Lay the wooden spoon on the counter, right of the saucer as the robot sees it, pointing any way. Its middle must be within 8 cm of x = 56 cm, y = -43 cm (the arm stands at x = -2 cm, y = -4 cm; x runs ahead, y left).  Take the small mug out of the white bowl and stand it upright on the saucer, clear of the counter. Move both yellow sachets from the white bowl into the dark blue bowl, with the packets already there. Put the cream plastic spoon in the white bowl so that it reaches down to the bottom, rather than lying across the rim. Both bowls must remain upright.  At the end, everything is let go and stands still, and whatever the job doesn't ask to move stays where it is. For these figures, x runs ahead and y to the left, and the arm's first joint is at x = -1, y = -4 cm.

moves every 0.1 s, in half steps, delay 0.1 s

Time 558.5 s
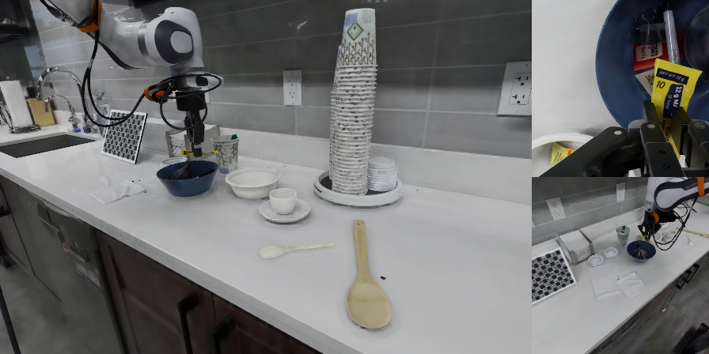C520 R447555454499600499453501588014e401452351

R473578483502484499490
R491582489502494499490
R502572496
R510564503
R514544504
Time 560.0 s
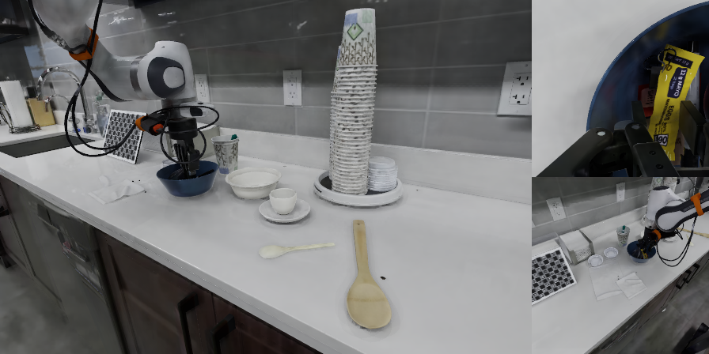C520 R442572451500600500444500583031e402453352

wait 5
R498498497
R498498497
R498498497
R498498497
R498498497
hold
hold
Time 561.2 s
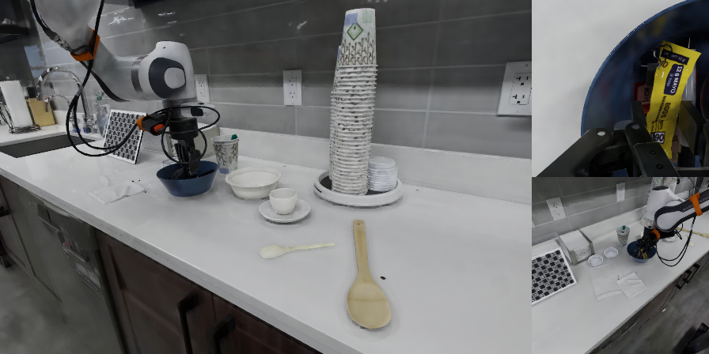C520 R442573452500600500444500583031e402454352

hold
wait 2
R500474500
R500450500
R506436498502478499506
R512430496502458499506
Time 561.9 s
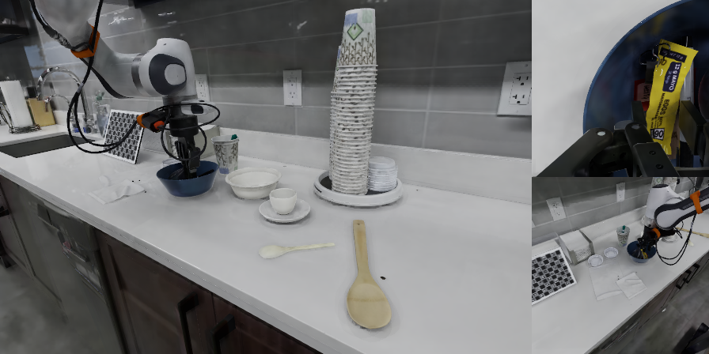C520 R443570452499600500444500583031e402453352

R531444491502442499511
R550458488500434500506
R572480488500432500511
R588496488500430500506
R595506493500428500510
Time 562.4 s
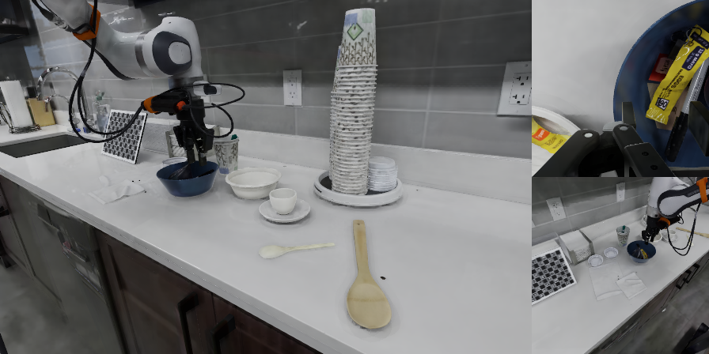C520 R449560450500600500421500561044e401451349

R598514498500428500505
R599518503500426500511
R601518504500426500506
R602516506499426498511
R602514506500426497505
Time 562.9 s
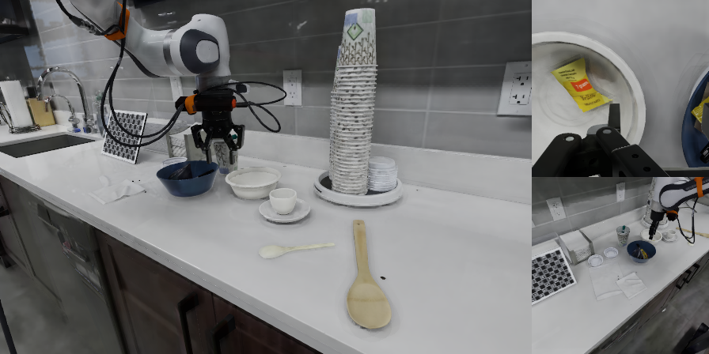C520 R468560447499600500401499515061e410456349

R597514507500432497510
R590514507500438497506
R575512507500450497507
R562510510500460497500
R542508510500474497500
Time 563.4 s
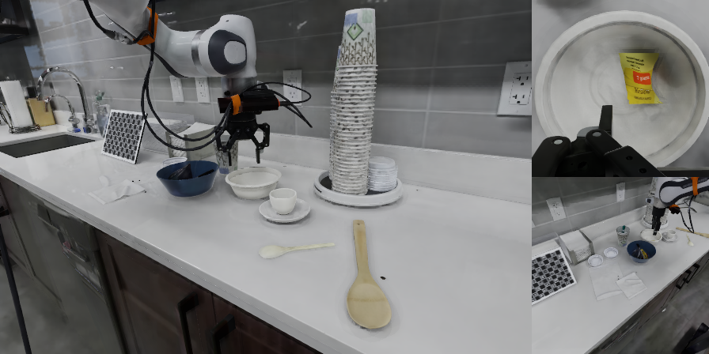C520 R483562446498600500403498477073e418462350

R527506512500484497500
R516506510500492497500
R513506507499494496500
R512506506499496496500
R514506504
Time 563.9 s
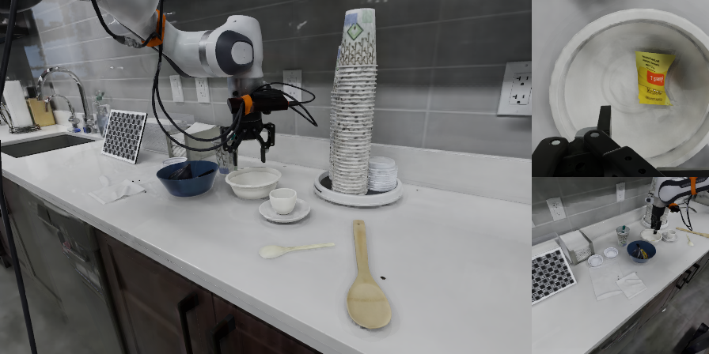C520 R485562447498600500405498469073e420465351

R511506504
R510504503
R506502501
R501500502
hold
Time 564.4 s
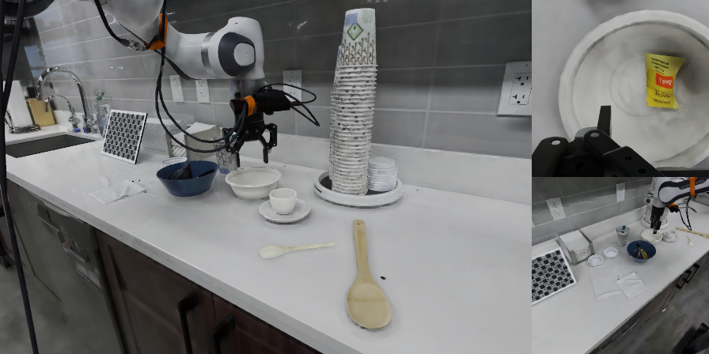C520 R487563447499600500405499468073e421466351

hold
hold
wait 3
R500520497
R501540494500504500500
R501568494
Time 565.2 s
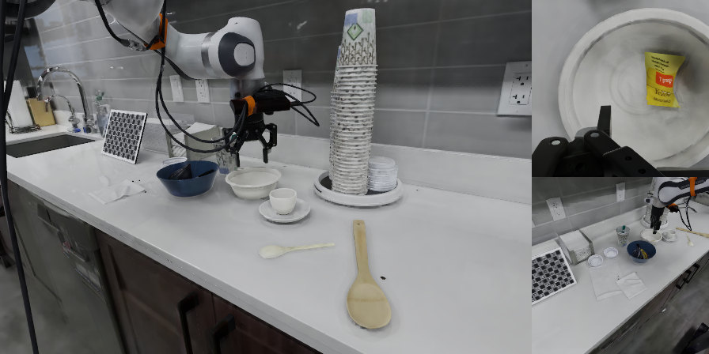C520 R487563447499600500405499468073e421467352

R503592495
R505592496
R504584499
R506562501
R504546502
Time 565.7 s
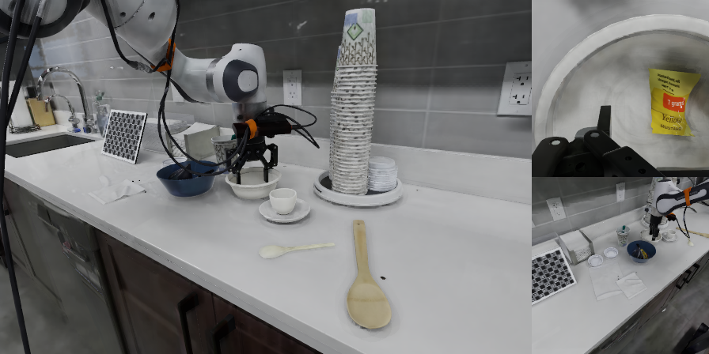C520 R486577446497600499405497468073e424471353

R504528502503502495500
R503516500502502493500
R503508500
R502506499
R502504499502502496483
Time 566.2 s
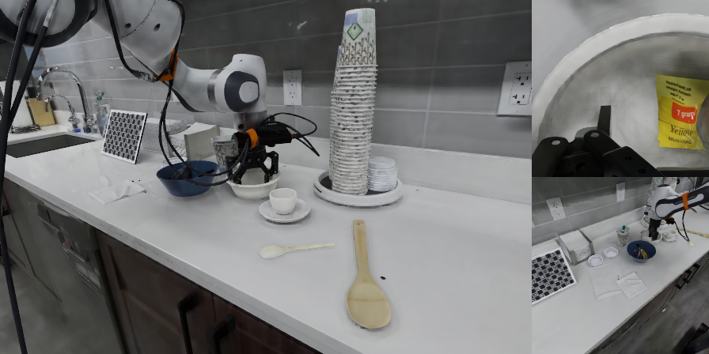C520 R487582447498600500405498468073e425473354

R503506498502502496483
R502504496500502497471
R499502496499502498482
R498498497499500498477
R493500495498500501483
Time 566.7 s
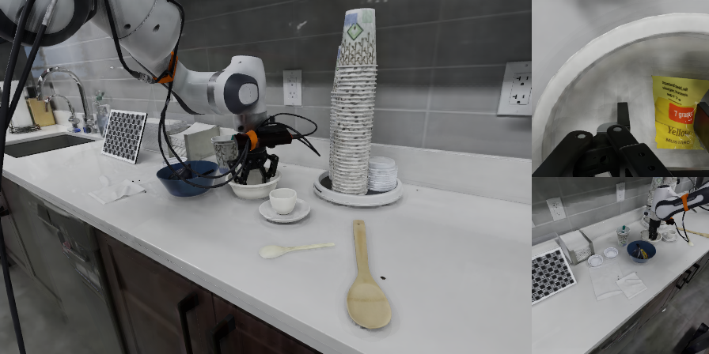C520 R488582447500600500405500469046e425473354

R493504495498500501490
R496504495
R498506494498500501493
R499506496
R499506496500500503492
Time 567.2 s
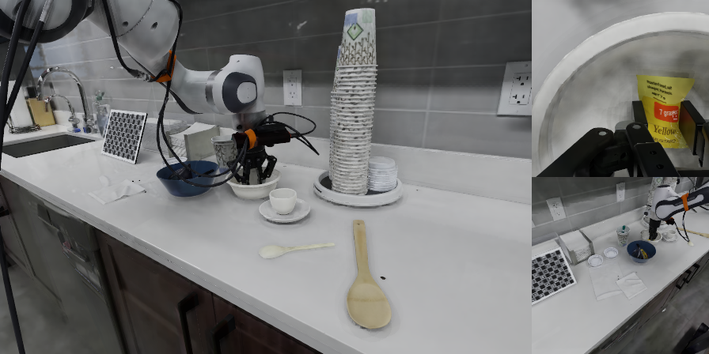C520 R487582447500600500405500469029e424472354

R500506497500500503494
R500506497501500502472
R500508497501500502472
R500508497501500502472
R500506497
